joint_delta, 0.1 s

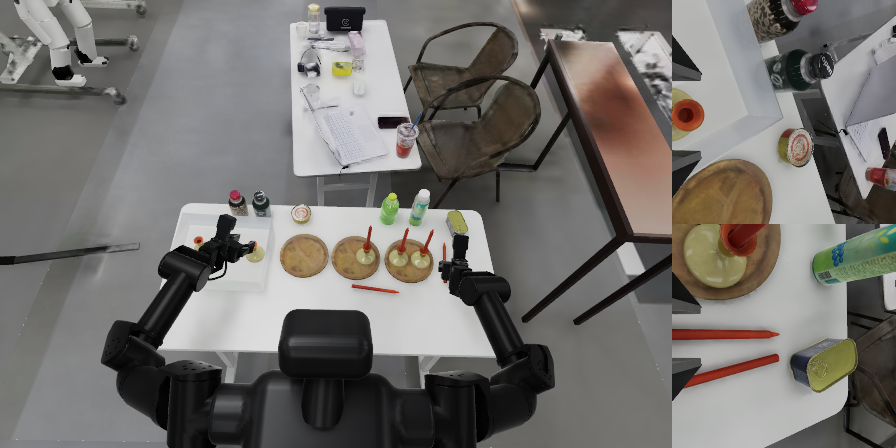R joints -22 -49 28 -83 -69 42 -26, 550 -411 90, 63 -12 -77, -10 -99 7, 35. L joints -28 47 -34 -87 47 38 -8, 588 293 139, 69 -33 -65, -43 -90 0, 54. Camera -109 -12 1338, 55 0 -84, 3 -100 2

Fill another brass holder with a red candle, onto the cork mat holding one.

R498502500502499501500499 L500500500500500500500501
